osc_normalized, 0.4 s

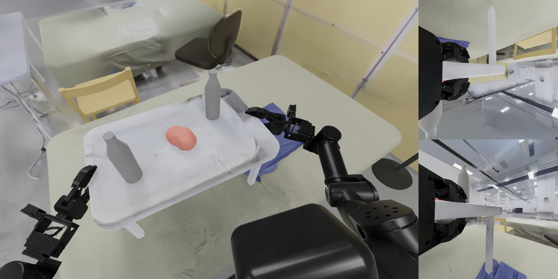R 597 -318 354, 76 66 -1, -1 -2 -100, 41. L 607 321 356, 73 -68 -1, 0 -2 100, 41. Camera 108 117 999, 55 -28 -79, -45 -89 0

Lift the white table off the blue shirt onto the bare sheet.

[0.002, -0.001, 0.000, 0.005, 0.004, 0.001, 1.00, 0.003, 0.001, -0.003, 0.000, 0.000, 0.000, 1.00]
